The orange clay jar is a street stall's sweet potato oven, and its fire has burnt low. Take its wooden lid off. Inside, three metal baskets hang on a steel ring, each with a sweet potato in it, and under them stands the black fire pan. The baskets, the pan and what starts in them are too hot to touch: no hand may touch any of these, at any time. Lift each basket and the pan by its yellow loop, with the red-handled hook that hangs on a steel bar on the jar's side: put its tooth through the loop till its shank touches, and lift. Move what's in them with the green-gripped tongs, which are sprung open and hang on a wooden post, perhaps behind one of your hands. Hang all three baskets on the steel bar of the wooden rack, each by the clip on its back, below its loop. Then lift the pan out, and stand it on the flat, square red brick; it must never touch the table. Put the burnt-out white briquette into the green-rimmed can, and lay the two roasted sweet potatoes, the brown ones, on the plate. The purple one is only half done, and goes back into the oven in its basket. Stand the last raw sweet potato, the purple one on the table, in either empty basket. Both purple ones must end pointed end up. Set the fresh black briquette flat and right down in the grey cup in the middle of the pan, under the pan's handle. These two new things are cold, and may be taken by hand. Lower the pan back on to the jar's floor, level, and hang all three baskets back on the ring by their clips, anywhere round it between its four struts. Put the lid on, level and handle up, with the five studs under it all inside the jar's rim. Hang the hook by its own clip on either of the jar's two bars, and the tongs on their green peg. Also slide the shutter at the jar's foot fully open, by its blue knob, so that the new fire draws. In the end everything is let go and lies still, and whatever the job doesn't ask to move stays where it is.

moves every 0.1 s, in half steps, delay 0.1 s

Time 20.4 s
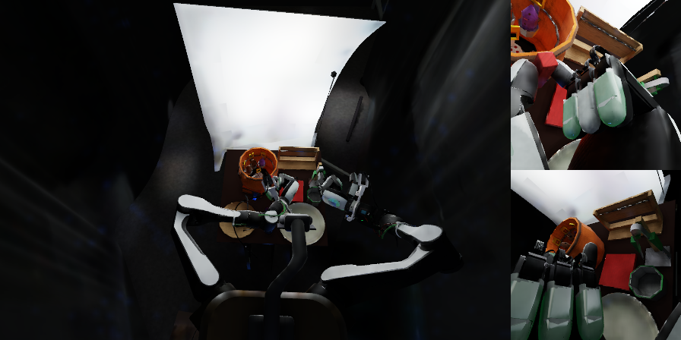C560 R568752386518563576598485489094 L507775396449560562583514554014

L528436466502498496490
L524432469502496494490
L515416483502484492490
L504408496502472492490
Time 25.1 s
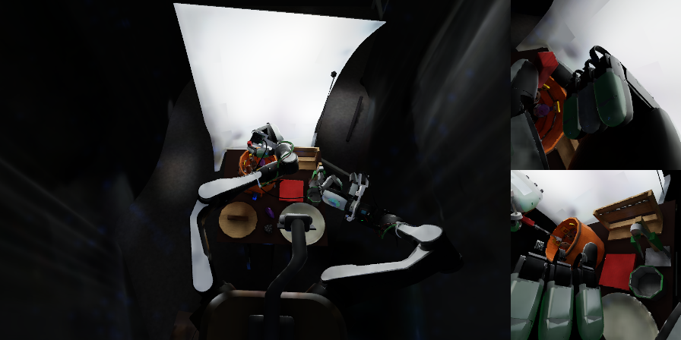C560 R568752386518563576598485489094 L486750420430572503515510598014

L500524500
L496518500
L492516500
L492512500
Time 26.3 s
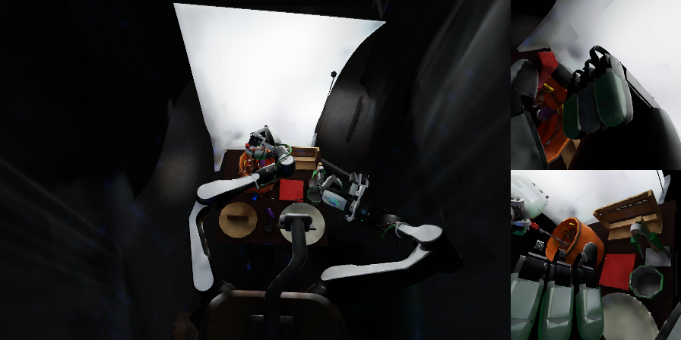C560 R568752386518563576598485489094 L484754420430572503515510598014

L496500500
hold
hold
hold
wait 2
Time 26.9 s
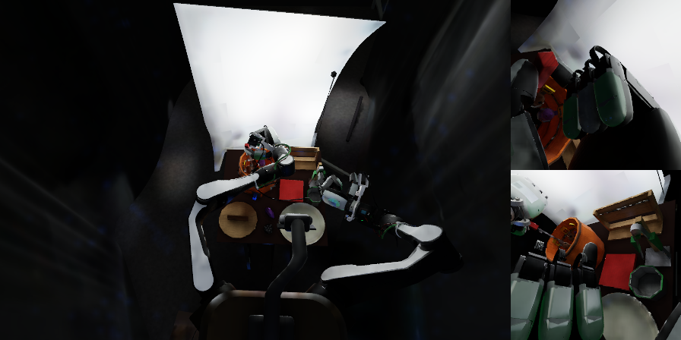C560 R568752386518563576598485489094 L483754420430572503514510598014

hold
L494500500
L488500503500500498490
L482500503
L480500503
L480500503
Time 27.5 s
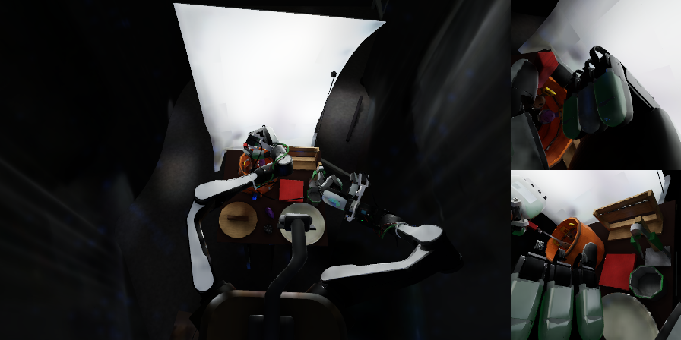C560 R568752386518563576598485489094 L481754421431572503515510598014

L482500503
L482500503
L482500501
L486500501
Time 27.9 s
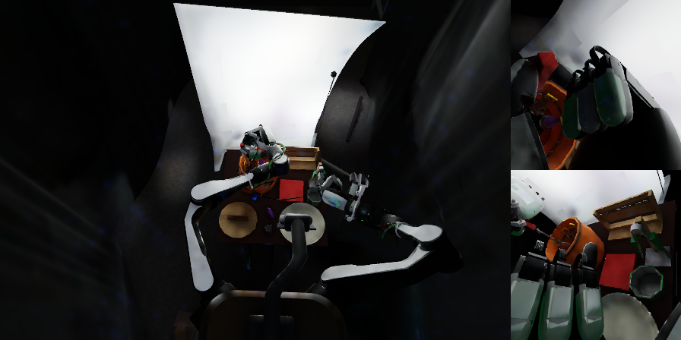C560 R568752386518563576598485489094 L478754421431572503514510598014

L490500501
L494500502
L494500502
hold
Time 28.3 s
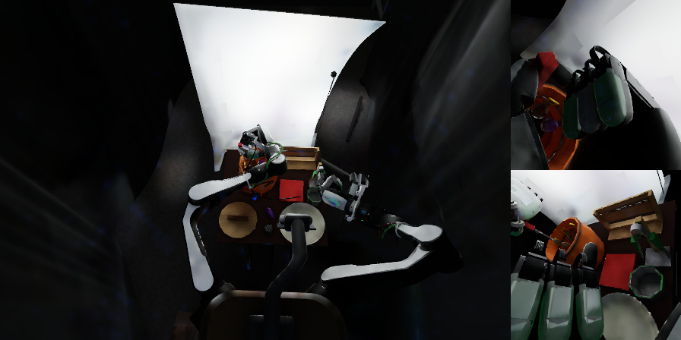C560 R568752386518563576598485489094 L477753421431572503514510598014

hold
hold
hold
L500492498
L498484498
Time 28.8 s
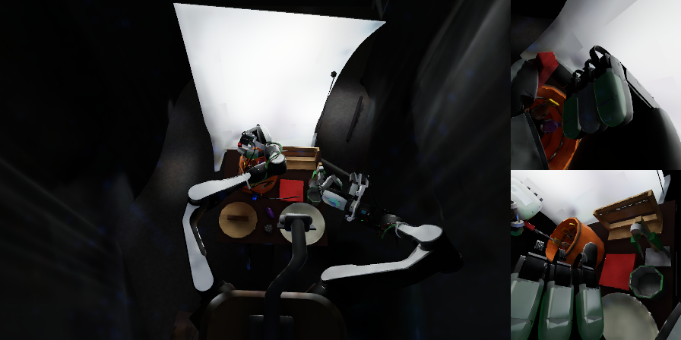C560 R568752386518563576598485489094 L476753421431572503515510598014

L500474500
L500470500
L516468499
L528470496
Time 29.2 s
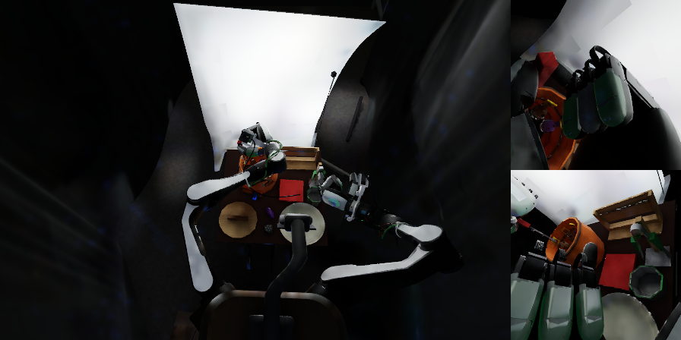C560 R568752386518563576598485489094 L476748421431572502514510598014

L530466496
L530460496
L520442499
L510428499
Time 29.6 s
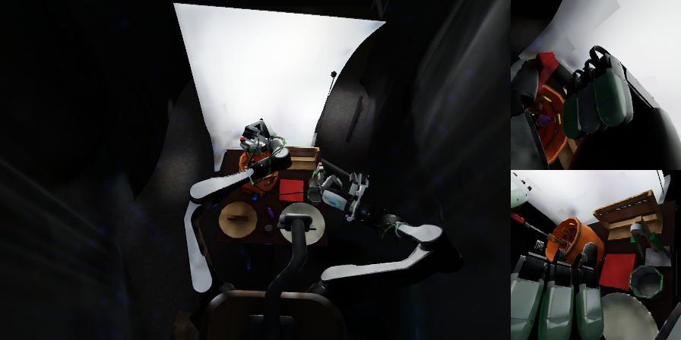C560 R568752386518563576598485489094 L480741421431572502515511598014

L504420500
L504420500
L516434503504504498490
L528444504504508498490
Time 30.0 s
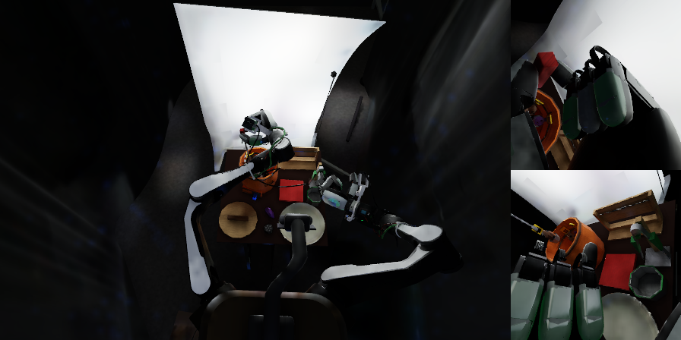C560 R568752386518563576598485489094 L480727421431572503515510598014

L552464507502516500490
L569476512502522500490
L583488513502528500490
L587492513502530500490
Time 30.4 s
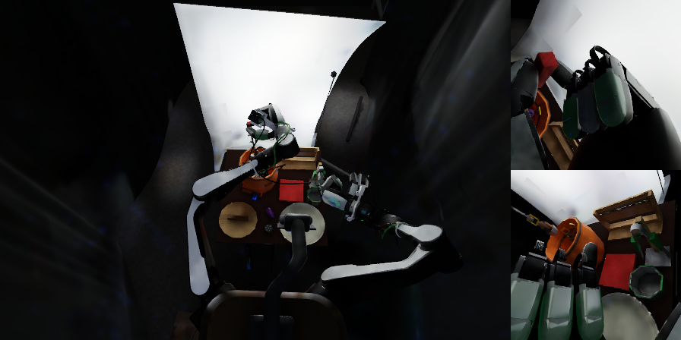C560 R568752386518563576598485489094 L490722423432572512527509596014

L587492513502530500490
L585500513500528500490
L585506511502528500490
L581508509502528500490
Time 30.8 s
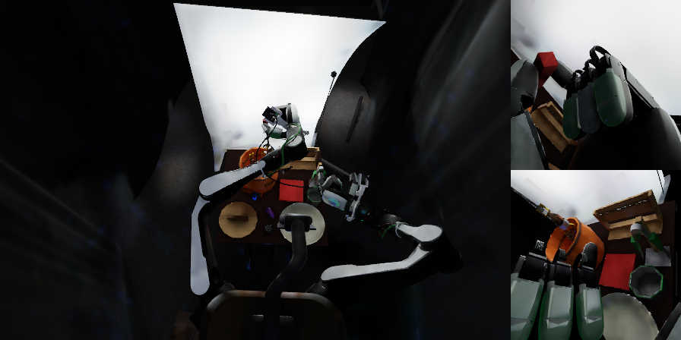C560 R568752386518563576598485489094 L505722426435572525544509589014

L577522510500530500490
L573534512500530500490
L563538512500526500490
L553548511500524500490
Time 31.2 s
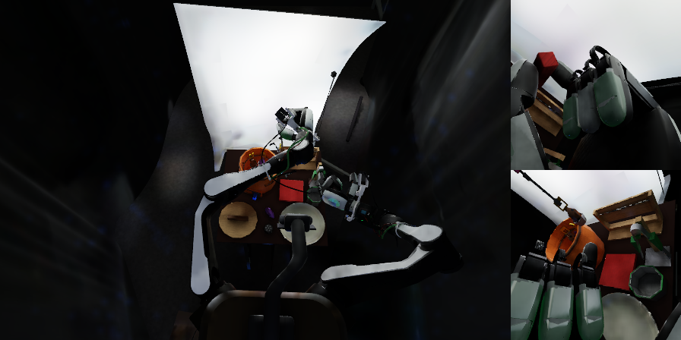C560 R568752386518563576598485489094 L518727428442572537561509579014

L551556511500526502490
L545554511500526502490
L541552510500528498490
L535548510500528496490
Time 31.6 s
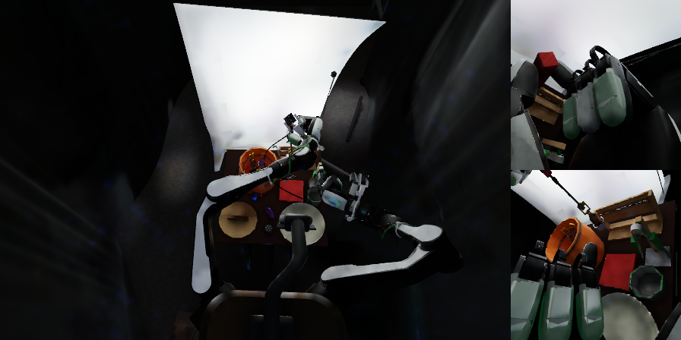C560 R568752386518563576598485489094 L528737430449572547574509566014

L519534509502528492490
L504524508501526490490
L488518507505524484490
L474516508507524478490
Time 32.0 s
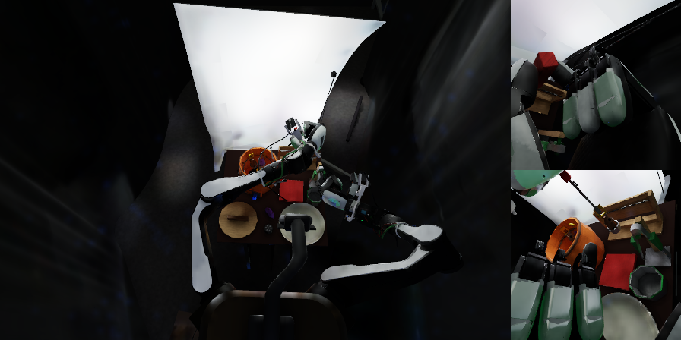C560 R568752386518563576598485489094 L533742430465575557586501551014

L468518508509526475490
L463518512510526473490
L467512516511530479490
L471510520511532489490
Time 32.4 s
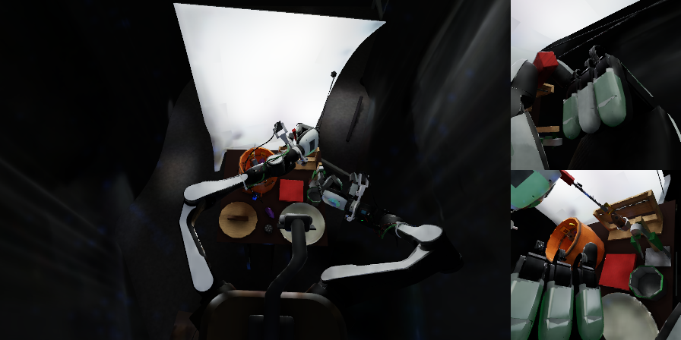C560 R568752386518563576598485489094 L530745431492575566593483532014

L485502519508534500490
L499498518506536508490
L521492513503532520490
L533482510506526526490
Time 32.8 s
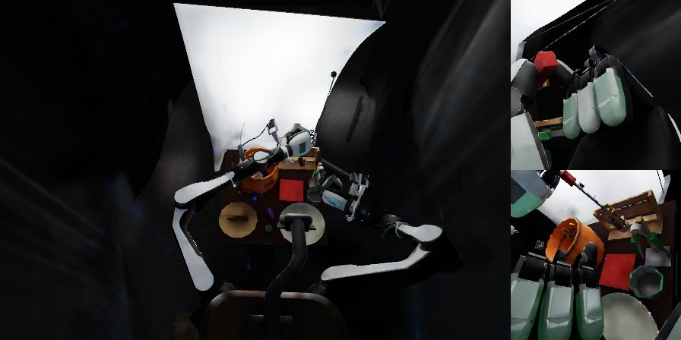C560 R568752386518563576598485489094 L530747433505574567598485509014

L536478506507520520490
L542482498503516516490
L540490496501512516490
L536490498503510516490
